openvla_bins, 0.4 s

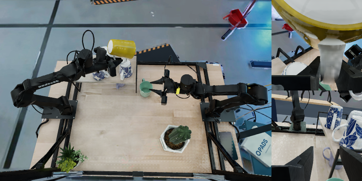R 87 -23 873, -97 -9 21, 14 -96 26, 34. L -82 -159 839, 88 -30 36, 47 55 -69, 14. Camera 1037, 0 -40 -92

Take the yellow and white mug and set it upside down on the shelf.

129 129 134 124 142 122 110 104 106 135 119 103 119 0
